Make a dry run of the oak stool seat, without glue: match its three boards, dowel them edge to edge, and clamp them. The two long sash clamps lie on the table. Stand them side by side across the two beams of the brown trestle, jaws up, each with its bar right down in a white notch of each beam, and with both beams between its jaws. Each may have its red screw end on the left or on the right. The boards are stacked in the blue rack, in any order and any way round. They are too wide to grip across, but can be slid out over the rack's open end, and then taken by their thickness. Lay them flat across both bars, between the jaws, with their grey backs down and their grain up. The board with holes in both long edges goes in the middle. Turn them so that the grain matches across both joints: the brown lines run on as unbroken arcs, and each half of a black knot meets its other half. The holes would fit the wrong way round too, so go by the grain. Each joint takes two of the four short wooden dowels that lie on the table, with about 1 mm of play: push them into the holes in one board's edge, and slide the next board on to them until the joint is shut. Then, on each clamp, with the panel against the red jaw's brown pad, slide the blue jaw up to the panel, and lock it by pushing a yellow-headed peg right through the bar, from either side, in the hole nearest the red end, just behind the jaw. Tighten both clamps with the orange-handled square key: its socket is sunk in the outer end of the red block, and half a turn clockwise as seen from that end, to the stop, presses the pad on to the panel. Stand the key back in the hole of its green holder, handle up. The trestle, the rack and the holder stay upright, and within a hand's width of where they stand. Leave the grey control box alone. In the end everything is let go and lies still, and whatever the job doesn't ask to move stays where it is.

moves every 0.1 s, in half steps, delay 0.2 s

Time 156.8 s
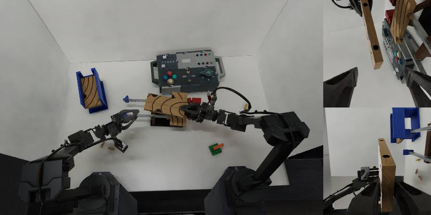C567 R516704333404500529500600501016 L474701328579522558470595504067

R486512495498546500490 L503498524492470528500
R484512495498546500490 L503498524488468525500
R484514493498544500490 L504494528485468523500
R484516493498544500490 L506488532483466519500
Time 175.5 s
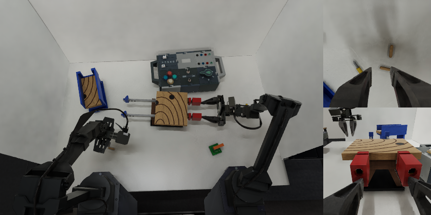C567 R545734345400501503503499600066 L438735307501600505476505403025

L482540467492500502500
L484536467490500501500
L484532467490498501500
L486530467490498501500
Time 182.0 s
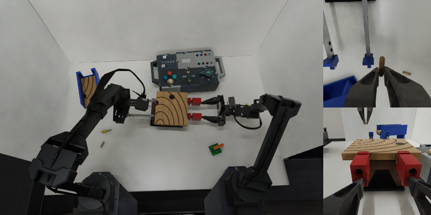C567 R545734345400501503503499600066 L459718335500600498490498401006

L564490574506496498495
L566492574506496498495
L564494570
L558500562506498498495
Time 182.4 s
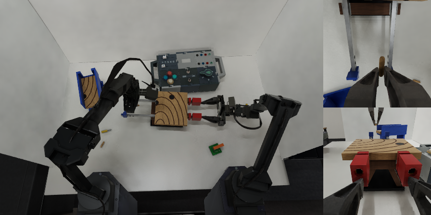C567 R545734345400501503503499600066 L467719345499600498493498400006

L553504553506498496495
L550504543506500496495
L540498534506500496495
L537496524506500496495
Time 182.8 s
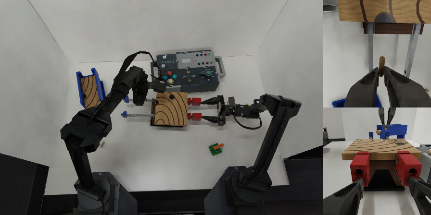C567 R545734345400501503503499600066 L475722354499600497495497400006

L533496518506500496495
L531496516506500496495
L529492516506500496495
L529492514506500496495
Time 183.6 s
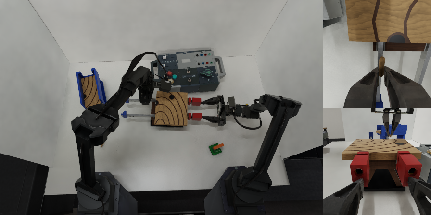C567 R545734345400501503503499600066 L480728357499600497496497400006

L519480511506500496495
L517480511506500496495
L517480511506500496495
L517478511508500496495
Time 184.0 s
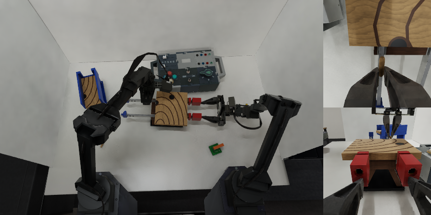C567 R545734345400501503503499600066 L481729357499600497496497400006

L514482507506502498495
L510482507
L504486504
L500490504
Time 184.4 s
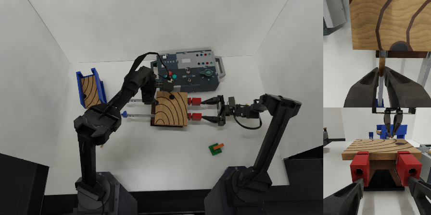C567 R545734345400501503503499600066 L483728358500600499495499400006

L500494502
hold
hold
hold
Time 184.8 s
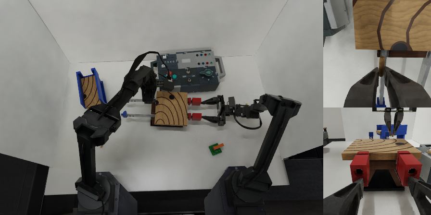C567 R545734345400501503503499600066 L483727358500600500495500400006

hold
L502508504
L504516506
L502520506
L502526502
L504528502
L504526500
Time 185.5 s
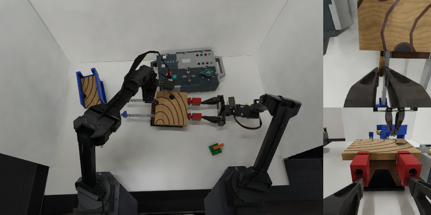C567 R545734345400501503503499600066 L484727360501600502495502400006

L504522498
L504520498
L504518496
L502516496
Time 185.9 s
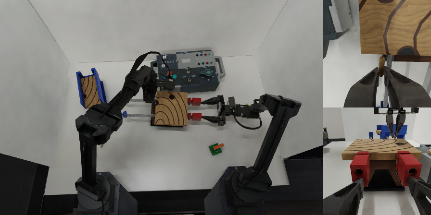C567 R545734345400501503503499600066 L484729360501600502495502400006

L502516498
L502516496
L502514496
L502516496
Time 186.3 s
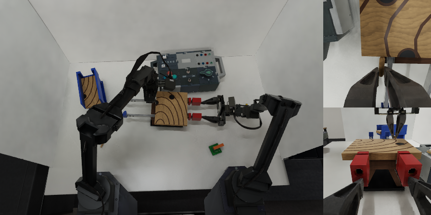C567 R545734345400501503503499600066 L485729361501600502495502400006

L506516494
L508514494
L508514494
L508514492
L508514494
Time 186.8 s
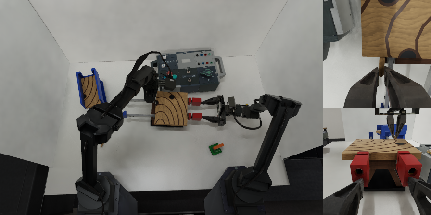C567 R545734345400501503503499600066 L485729361501600502495502400006

L508514494
L506512492
L506508492
L506504494
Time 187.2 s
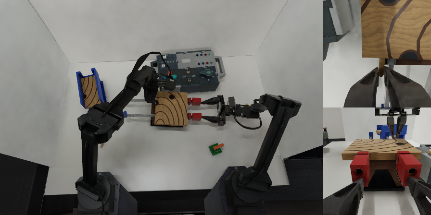C567 R545734345400501503503499600066 L485730361500600501495501400006

L506504494
L506502494
L506502494
L506502494
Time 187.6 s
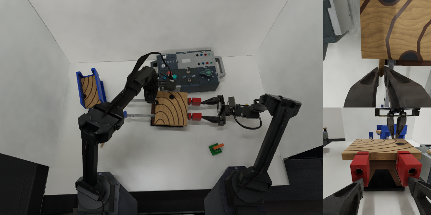C567 R545734345400501503503499600066 L485731361500600501495501400006

L506502496
L506502496
L504502496
L504502496
L488498505
L475498511500494502495
L475498511500494502495
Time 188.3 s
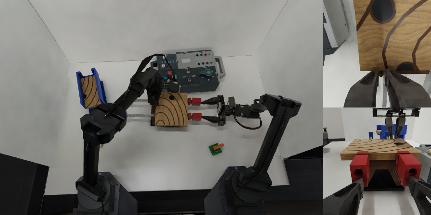C567 R545734345400501503503499600066 L489731359501600500493500400006

L479498509
L486498507
L490498505
L494498504
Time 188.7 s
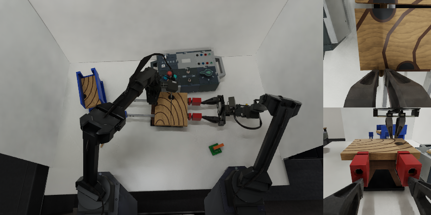C567 R545734345400501503503499600066 L487731359500600500494500400006

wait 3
L506500500
L514500501
L512498503
L518498501
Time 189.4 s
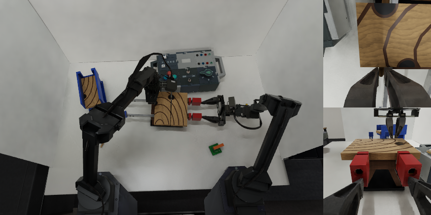C567 R545734345400501503503499600066 L486731360500600499496499400006

L522498501
L522498501
L520500499
L518498499
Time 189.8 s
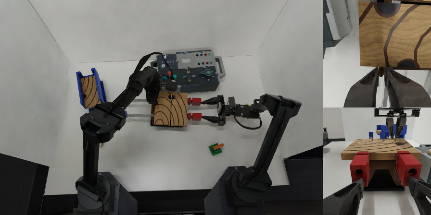C567 R545734345400501503503499600066 L487731360500600499497499400006

L516500499
L516500499
L516498499
L514500497
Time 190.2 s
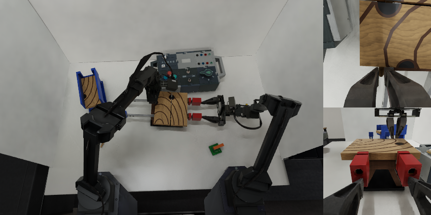C567 R545734345400501503503499600066 L487731360500600500497499400006

L510500499
L504500500
hold
hold
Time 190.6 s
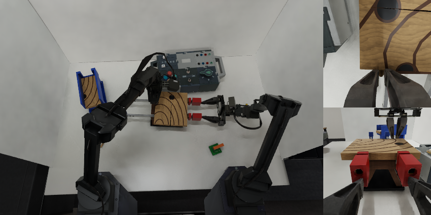C567 R545734345400501503503499600066 L489731360500600500495500400006

hold
L500500500500500498514
L500498500500500498511
L500500500500500500508
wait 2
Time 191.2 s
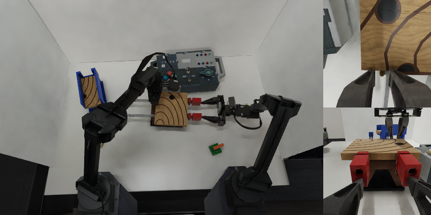C567 R545734345400501503503499600066 L489731360500600500496500400016

hold
L488474493500496500500
L479450487500494500500
L459442474502484500508
L442452461500476500509
L440466462500478500505
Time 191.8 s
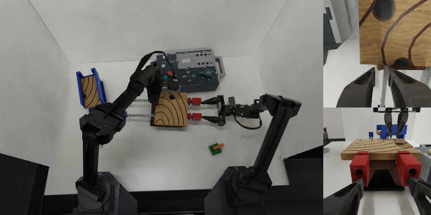C567 R545734345400501503503499600066 L488726358501600500497500400017

L434480458500476500500
L431490452500472500500
L425492447500470500500
L446496463498480500500
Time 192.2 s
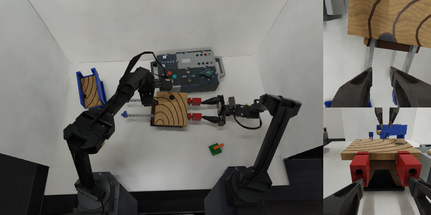C567 R545734345400501503503499600066 L480720351501600501510501400024

L446500461498480502500
L439504452498476502500
L427504446500470502500
L442504461500478502500
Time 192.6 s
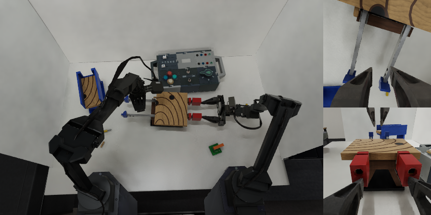C567 R545734345400501503503499600066 L471719344501600501523500403024

L444506461498478500500
L439508452498476500500
L427508444498472502500
L444510459498478502500
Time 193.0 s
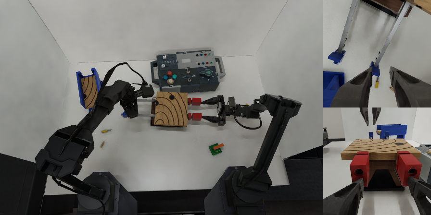C567 R545734345400501503503499600066 L462718337501600502536501407024

L446510457496478502500
L439512448496476502500
L427510442496472500500
L446512457496478500500
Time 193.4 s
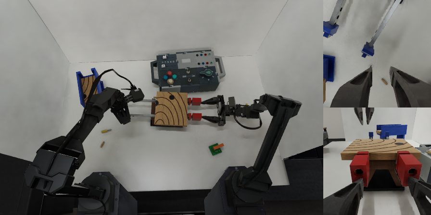C567 R545734345400501503503499600066 L452718328501600502549501413024

L447514455496476502500
L441518446496474502500
L431518440496470502500
L431534442496466500500
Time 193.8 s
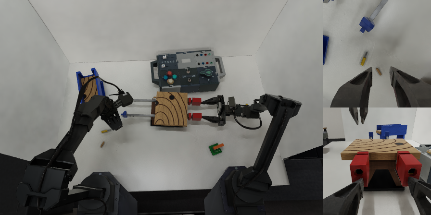C567 R545734345400501503503499600066 L444718322501600502559501419024

L437550444494466500500
L449554451494470500500
L458566457494470500500
L464578462496470500500
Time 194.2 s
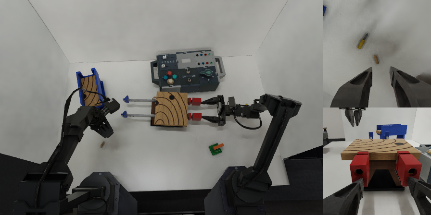C567 R545734345400501503503499600066 L433722314500600503573502431024

L468582462494472500500
L476564467494480500500
L482556469494482500500
L484552471494482500500
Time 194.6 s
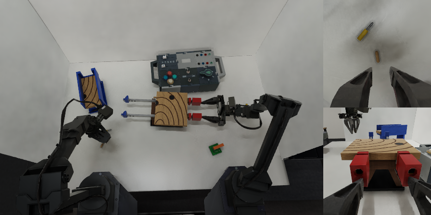C567 R545734345400501503503499600066 L427734310500600504583502444024

L484550471492484500500
L486544473492486500500
L490538471492488500500
L490534473494490500500
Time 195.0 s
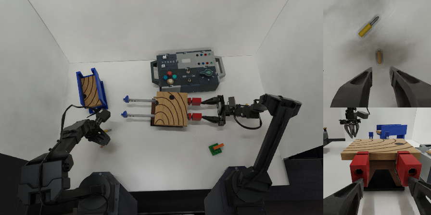C567 R545734345400501503503499600066 L425740308500600504587502451024

L491530475494490500500
L492530473494490498500
L492528473492492498500
L492528473492492500500
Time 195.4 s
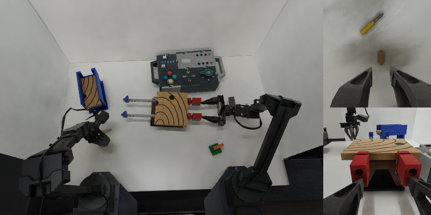C567 R545734345400501503503499600066 L423743308500600504589502455024

L495524476492494500500
L497518476494496500500
L497514478494498500500
L497512476494498498500
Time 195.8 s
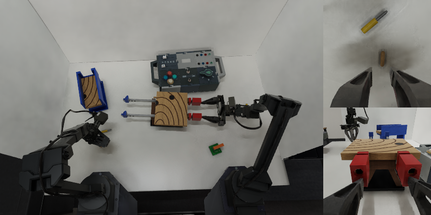C567 R545734345400501503503499600066 L423745307500600504590502457024

L497512476492498498500
L499512478492496500500
L501508484
L501506488
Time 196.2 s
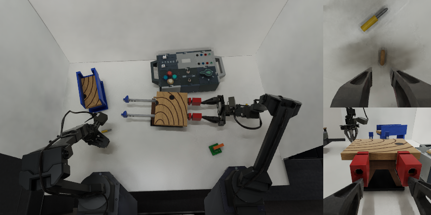C567 R545734345400501503503499600066 L422746306500600503591501458024

L500502494
L502502496
hold
hold
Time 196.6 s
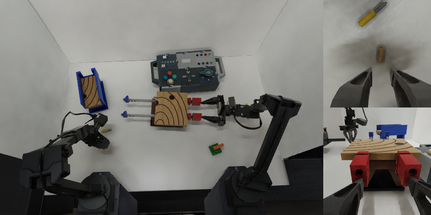C567 R545734345400501503503499600066 L422747304500600501591500459024

hold
L500516500
L500530500
L500532500
L502520500
L502518500
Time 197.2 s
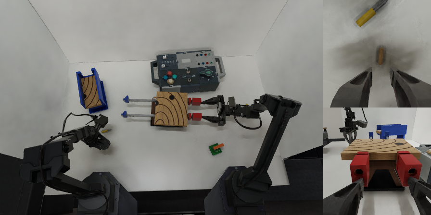C567 R545734345400501503503499600066 L422751304500600500591500459024

L502518500
L502518502
L502516500
L502516502
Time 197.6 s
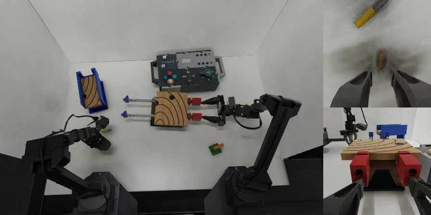C567 R545734345400501503503499600066 L422754304500600500591500459024

L502516502
L502512502
L502506502
hold
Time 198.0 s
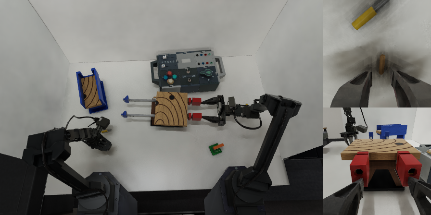C567 R545734345400501503503499600066 L422757304500600500591500459024

hold
hold
L502500500502502500477
L502500502502502500477
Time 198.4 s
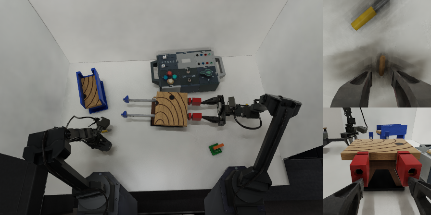C567 R545734345400501503503499600066 L422757304500600500591500459024

L500500500502502500489
L500500500500500500495
L500500500500500500495
L500500500500500500495
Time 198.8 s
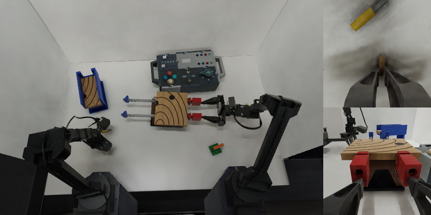C567 R545734345400501503503499600066 L423757304500600501591500458006

L510470505500506500495
L517442509500510500495
L535434518500522500495
L546440531502530500495
L556450541502538500495
